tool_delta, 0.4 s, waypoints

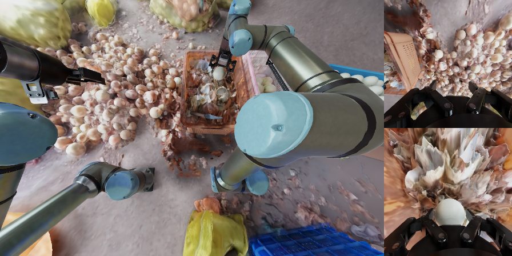R 186 533 556, 0 100 0, -95 0 32, 88. L -369 333 296, 0 88 48, -100 3 -5, 88. Camera 768, 2 94 33, 100 -2 0

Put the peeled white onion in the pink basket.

R500500505500501500472
